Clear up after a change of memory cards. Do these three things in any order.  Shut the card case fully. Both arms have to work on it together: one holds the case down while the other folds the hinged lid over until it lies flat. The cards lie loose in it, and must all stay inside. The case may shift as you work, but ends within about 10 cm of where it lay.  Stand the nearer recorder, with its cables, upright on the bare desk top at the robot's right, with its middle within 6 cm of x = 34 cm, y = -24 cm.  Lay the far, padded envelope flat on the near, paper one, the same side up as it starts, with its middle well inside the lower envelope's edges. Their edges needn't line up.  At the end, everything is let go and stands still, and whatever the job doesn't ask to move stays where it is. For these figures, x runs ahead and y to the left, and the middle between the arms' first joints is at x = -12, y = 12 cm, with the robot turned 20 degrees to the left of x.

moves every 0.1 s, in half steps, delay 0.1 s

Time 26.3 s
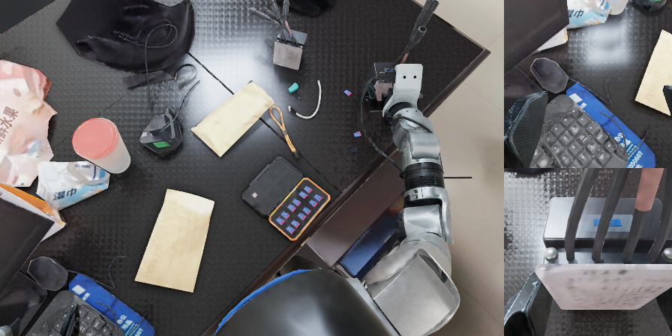C569 R573667363499545590600501500066e568637277 L424642248490559580598491519082e454639191

R523504505
R521504504
R519502503
R518502505
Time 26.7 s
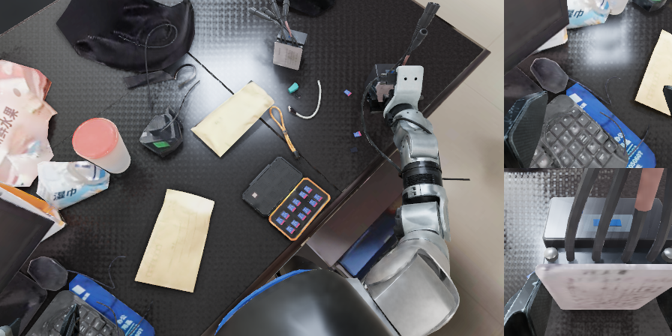C569 R574669363500544590600501500066e567637278 L424642248490559580598491519082e454639191

R518502505
R518504505
R518498502
R518500502
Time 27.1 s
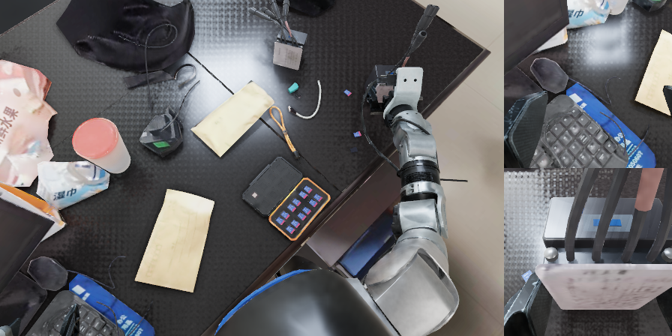C569 R575671364500544590600501500066e567637279 L424642248490559580598491519082e454639191

R515500502
R516504501
R514504500
R513504501
